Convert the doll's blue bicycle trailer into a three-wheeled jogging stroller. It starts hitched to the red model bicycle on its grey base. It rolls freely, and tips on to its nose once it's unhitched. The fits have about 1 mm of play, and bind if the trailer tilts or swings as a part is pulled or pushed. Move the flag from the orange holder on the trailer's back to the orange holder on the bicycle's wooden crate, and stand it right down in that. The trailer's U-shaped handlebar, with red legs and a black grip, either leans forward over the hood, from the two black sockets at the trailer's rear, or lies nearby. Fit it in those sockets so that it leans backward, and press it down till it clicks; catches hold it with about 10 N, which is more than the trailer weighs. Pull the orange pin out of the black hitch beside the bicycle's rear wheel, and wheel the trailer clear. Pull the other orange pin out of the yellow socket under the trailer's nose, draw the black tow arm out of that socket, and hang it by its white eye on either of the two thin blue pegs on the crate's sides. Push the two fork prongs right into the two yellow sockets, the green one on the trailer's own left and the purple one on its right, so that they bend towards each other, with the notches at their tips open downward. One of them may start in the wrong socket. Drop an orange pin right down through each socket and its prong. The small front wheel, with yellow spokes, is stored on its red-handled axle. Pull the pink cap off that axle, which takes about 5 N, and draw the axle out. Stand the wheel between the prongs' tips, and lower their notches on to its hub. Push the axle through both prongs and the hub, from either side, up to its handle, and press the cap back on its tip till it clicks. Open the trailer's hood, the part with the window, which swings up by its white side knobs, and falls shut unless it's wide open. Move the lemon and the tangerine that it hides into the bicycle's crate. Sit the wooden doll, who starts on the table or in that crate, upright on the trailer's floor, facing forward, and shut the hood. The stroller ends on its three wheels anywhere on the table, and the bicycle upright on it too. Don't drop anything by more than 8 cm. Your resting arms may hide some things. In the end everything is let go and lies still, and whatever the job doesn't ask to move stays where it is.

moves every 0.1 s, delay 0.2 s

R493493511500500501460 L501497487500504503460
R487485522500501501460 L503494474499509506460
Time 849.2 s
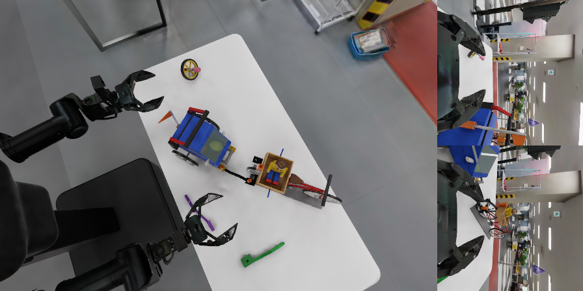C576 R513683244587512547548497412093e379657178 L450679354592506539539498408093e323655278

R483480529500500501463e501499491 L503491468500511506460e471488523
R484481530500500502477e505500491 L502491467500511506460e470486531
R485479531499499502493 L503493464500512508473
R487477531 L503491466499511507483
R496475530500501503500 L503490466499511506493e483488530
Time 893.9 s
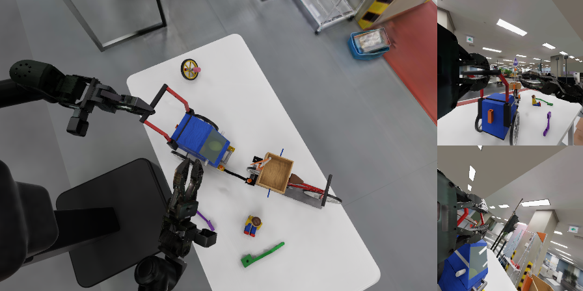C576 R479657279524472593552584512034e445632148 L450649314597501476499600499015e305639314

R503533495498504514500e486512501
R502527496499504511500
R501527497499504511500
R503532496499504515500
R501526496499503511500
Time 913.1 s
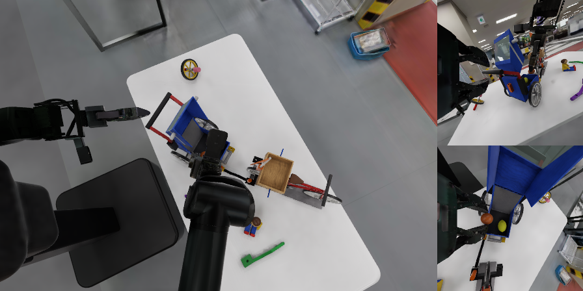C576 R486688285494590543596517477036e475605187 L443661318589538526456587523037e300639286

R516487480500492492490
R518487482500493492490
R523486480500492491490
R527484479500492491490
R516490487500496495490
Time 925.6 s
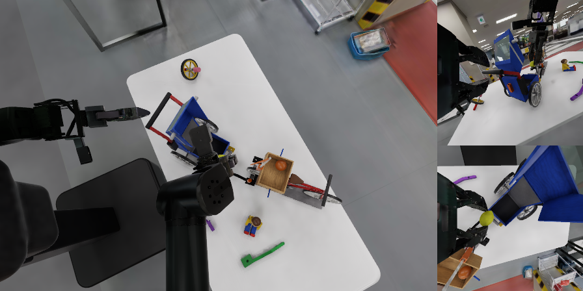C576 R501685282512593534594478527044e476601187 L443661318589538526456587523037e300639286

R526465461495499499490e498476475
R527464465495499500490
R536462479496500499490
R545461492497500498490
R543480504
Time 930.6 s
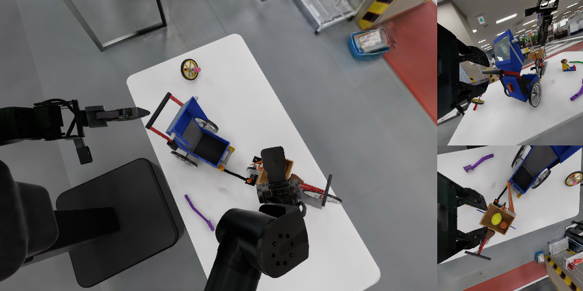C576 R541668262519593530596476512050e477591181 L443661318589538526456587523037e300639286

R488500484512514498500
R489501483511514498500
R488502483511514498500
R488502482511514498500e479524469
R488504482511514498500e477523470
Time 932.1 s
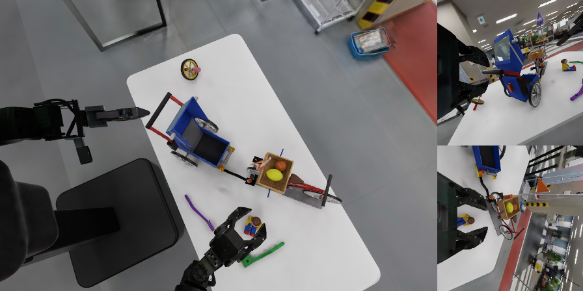C576 R527674236568557546564484425050e448610135 L443661318589538526456587523037e300639286

R488530489504507502500
R495526489507509498500
R489535487506509500500
R491525491503506501500
R494518494503504501500
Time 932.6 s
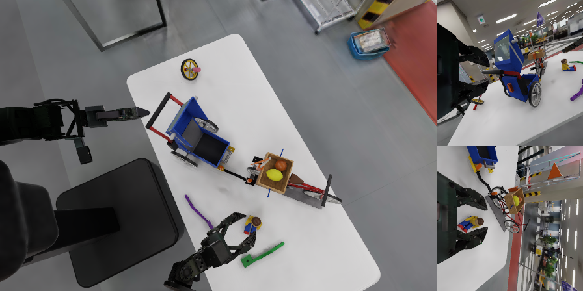C576 R524685231577549542551493414050e442616133 L443661318589538526456587523037e300639286

R496515494503505500500
R494518493503505500500
R495514495503503500500e489513502
R496512495501503500500
R498509495501503500500
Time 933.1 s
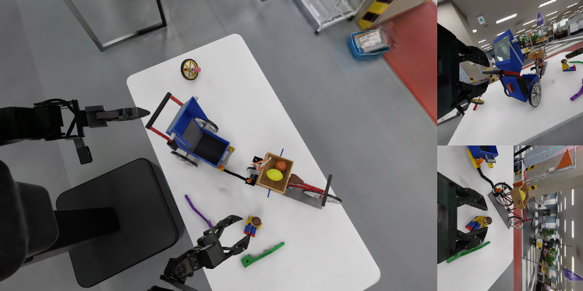C576 R521695227581546537542499409050e438624134 L443661318589538526456587523037e300639286

R498508497502502500500
R498508496502502500500
R497509497501502500500
R497507498501502500500
R498504498
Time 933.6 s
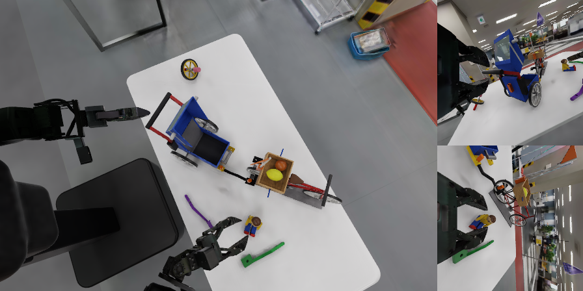C576 R521698226582544535539502408050e435627135 L443661318589538526456587523037e300639286

R499502499
hold
hold
R508505503
R515509506
R519508507
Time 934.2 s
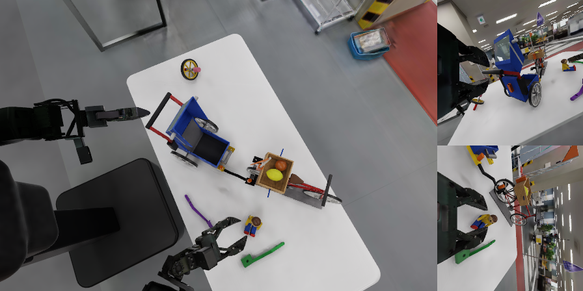C576 R520701225583544535537503407050e434629136 L443661318589538526456587523037e300639286

R517506506
R513505505
R508502503
R506502502
R507502503
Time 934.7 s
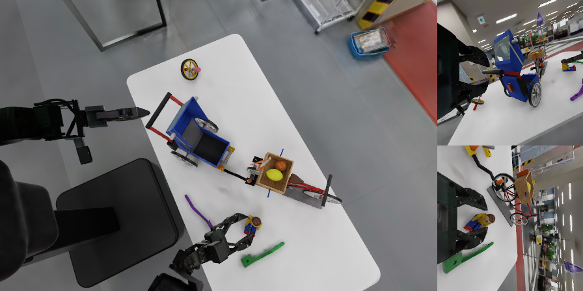C576 R527704228583544534537503407050e435634141 L443661318589538526456587523037e300639286

R507503503
R507502503
R507503503
R507502504
R504501502
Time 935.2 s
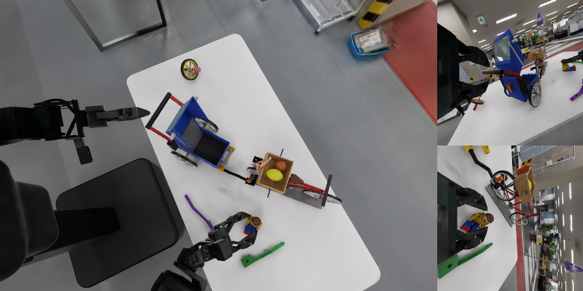C576 R530706229583544534537503407050e436635143 L443661318589538526456587523037e300639286

R502500501
hold
hold
hold
hold
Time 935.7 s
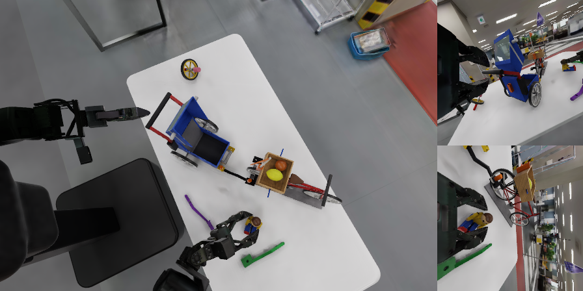C576 R532707230583544534537503407050e437636145 L443661318589538526456587523037e300639286

hold
R500500501499499500460
R500500500499499500460
R500499500500500500460
R500499499500500500465
R500499500500500500465
R500499499500500500465
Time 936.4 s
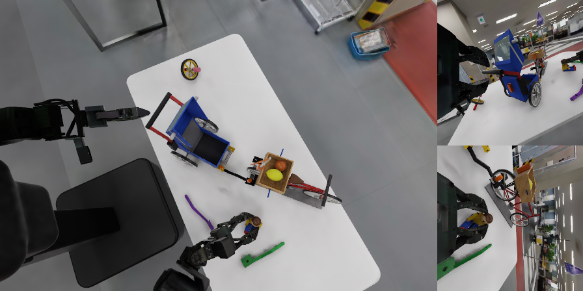C576 R532707230583544535538502407035e437635144 L443661318589538526456587523037e300639286

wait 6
R500482500
R500465500
R499450507501497499490
R494447514501493499490
R487454525500487499490
R482463532500483499490
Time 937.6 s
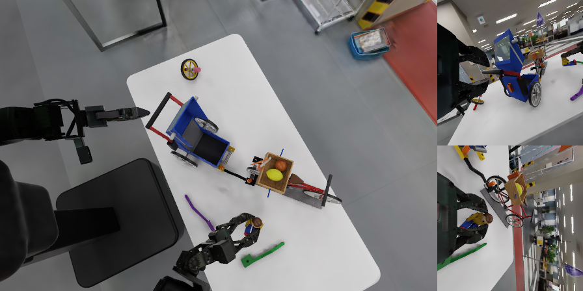C576 R530693231581545537540503409035e439628139 L443661318589538526456587523037e300639286

R482472532501483499490
R484477528500485499490
R488483521500489499490
R487485523500488499490e502499500
R484487526500485499490
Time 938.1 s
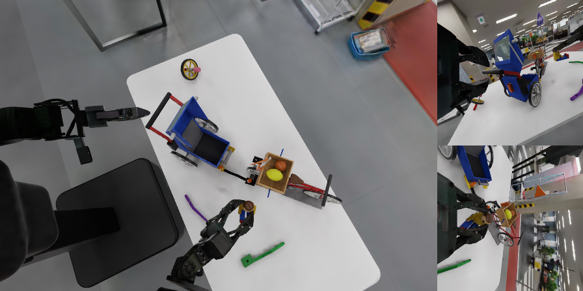C576 R521678245568545558563503423035e443619135 L443661318589538526456587523037e300639286

R489488521501489499490
R488492521500489500490
R483492528500486500490
R489493521500490499490
R489495522500489499490
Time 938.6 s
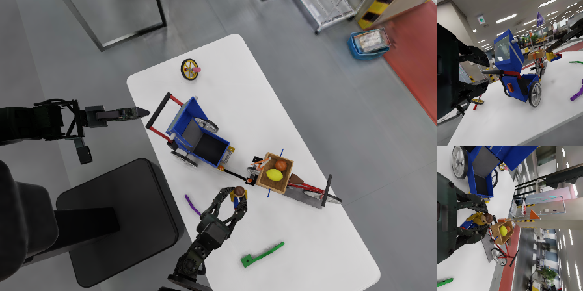C576 R513674257553545572580503440035e444618136 L443661318589538526456587523037e300639286

R483498528500485499490
R489497521501490499490
R490499520500489500490
R484500526500485500490
R490498521500490499490
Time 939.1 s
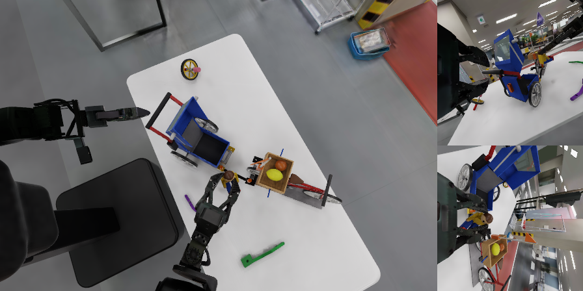C576 R506672268538544581590502456035e447620140 L443661318589538526456587523037e300639286

R489501521500490499490
R484503527500485500490
R489502521500489500490
R491503520500490499490e505511518
R485506526500486499490e506514524
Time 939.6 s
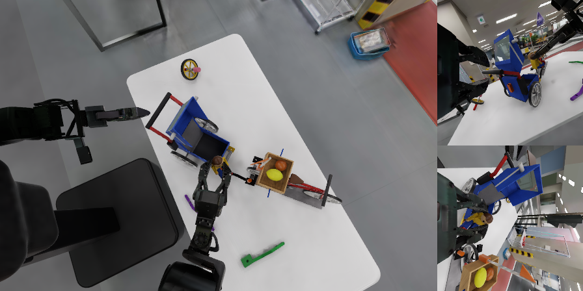C576 R497674281515544588598502482035e452625148 L443661318589538526456587523037e300639286

R488504522501490500490
R491505520501491500490
R488508521500489500490
R488507522500489500490
R495503513500494499490
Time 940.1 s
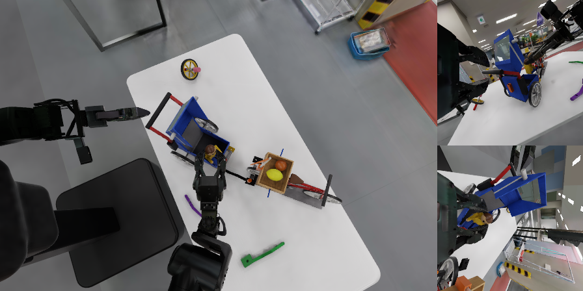C576 R490677291497544590600502502035e454629157 L443661318589538526456587523037e300639286

R496502511500496499490
R494503511500494500490
R494503512500494500490
R497503509500496499490
R497501508500496500490
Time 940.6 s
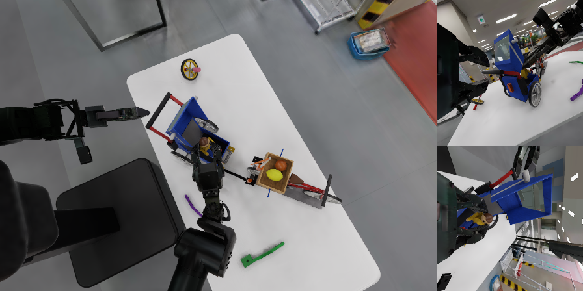C576 R485680298485544588599502515035e457632165 L443661318589538526456587523037e300639286

R497502507500497500490
R498501507501497499490
R496502507500497500490
R497502506500497500490
R499500504
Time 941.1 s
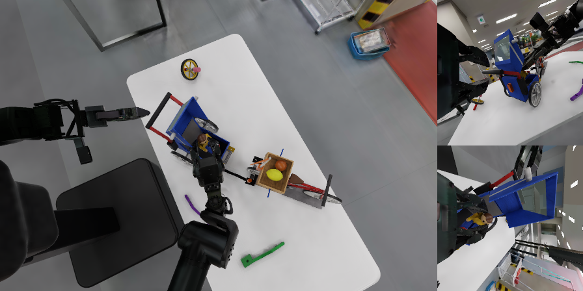C576 R483681301480544587598502522035e458632169 L443661318589538526456587523037e300639286

R501500502
R501499502
R500499502
R500499501
hold
R501510500500499501490
R501518499501499502490
R501518498
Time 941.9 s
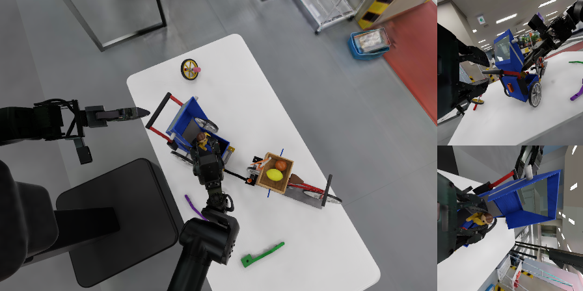C576 R483682302477544587597502524035e458633171 L443661318589538526456587523037e300639286

R499516499
R499513501500499501490
R498514500
R500512500
R499508500
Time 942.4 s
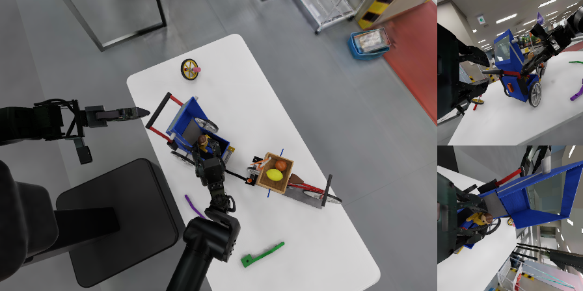C576 R483689302476543587597504525035e457635174 L443661318589538526456587523037e300639286

R499507501
R499508500
R499509500
R499508500
R499504501
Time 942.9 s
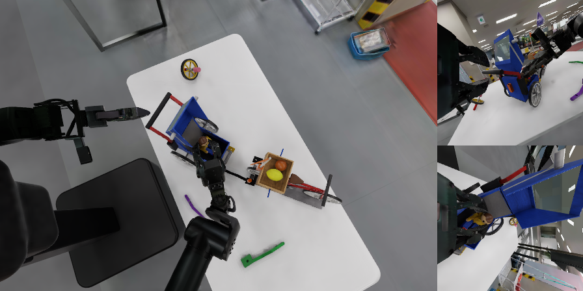C576 R483693302475543587597504525035e456636175 L443661318589538526456587523037e300639286

R499502501
hold
hold
R499500501500500500514
R499500501500500500512
R499500500500500500510
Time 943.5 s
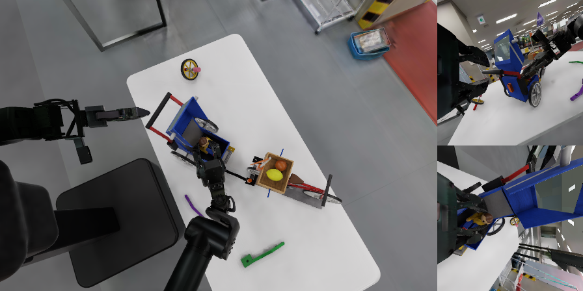C576 R483694302475543587597504525035e456637176 L443661318589538526456587523037e300639286

hold
hold
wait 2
R503494487
R506487474
R507486472500501501500
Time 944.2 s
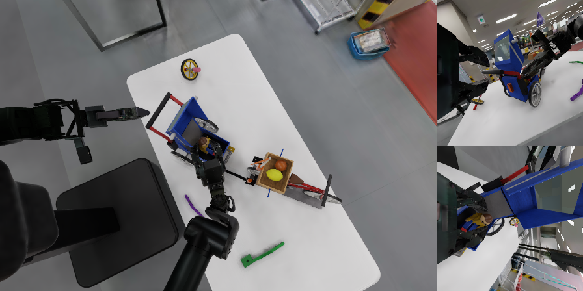C576 R483694301475543587597504525045e455637174 L443661318589538526456587523037e300639286

R488481475504506504500
R471475475507511507500
R457476477507513509500
R454475482508513510500
R457474487509512510500
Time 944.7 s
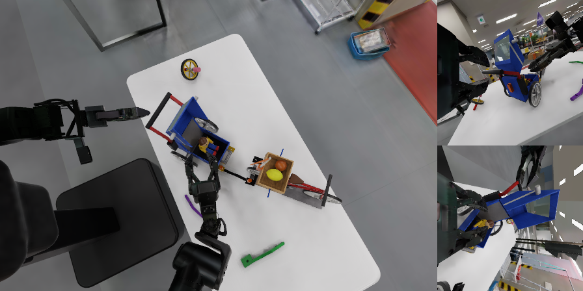C576 R480685289482537591598508516045e452633158 L443661318589538526456587523037e300639286

R465476489508513510500
R471475492508514510500e472500477
R475475494509514510500e473502481
R479474495509514510500
R481476496508514510500
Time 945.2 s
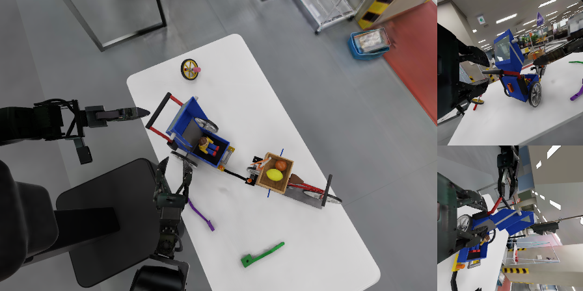C576 R463671283503521598597523492045e439630141 L443661318589538526456587523037e300639286

R487475499509514510500
R491475502510514510500
R497475505509514510500
R501475507509513510500
R507473509510514510500
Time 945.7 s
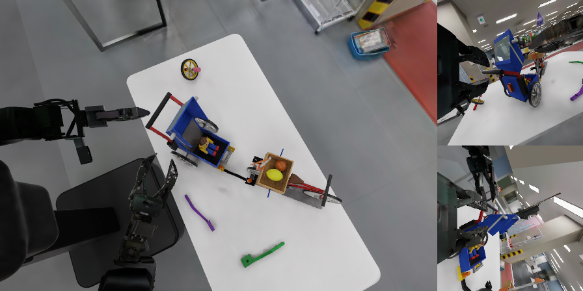C576 R458657282530507595585544470045e427634137 L443661318589538526456587523037e300639286

R509473510509514510500
R504483507506508506500
R500493503503502501500e490507505
hold
hold
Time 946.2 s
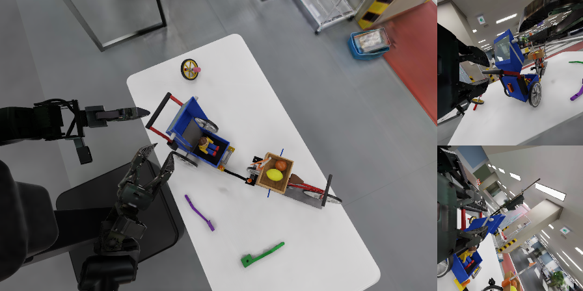C576 R460646285548500588571559462045e419643143 L443661318589538526456587523037e300639286

hold
hold
hold
R503500507500500500481
R506500512500500500481
R508499513500500500485
